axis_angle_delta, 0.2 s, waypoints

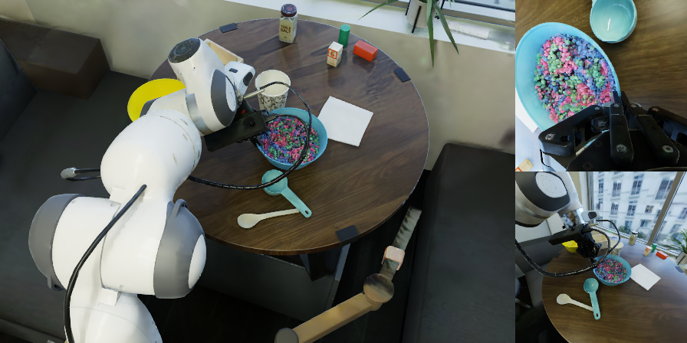R 580 33 73, 21 -34 -92, -48 78 -39, 4. Camera -111 -260 1074, 51 21 -83, 38 -92 0

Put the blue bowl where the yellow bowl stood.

position: 1.1 -0.4 -0.5; rotation: -0.75 -0.30 -0.59 1.8; gripper: 0.0
